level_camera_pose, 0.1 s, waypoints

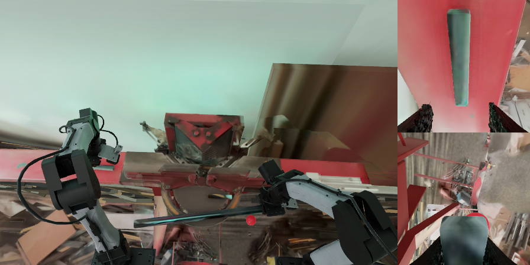R 248 917 279, -10 99 -4, 12 -2 -99, 28. L -417 845 453, -27 96 2, -7 0 -100, 48. Camera 922, 0 82 57, 100 0 0
R562729320490599496512498401028 L396711363473596502493500400048

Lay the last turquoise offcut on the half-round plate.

R562730320491600497512498401018 L396711363474597502494500400048
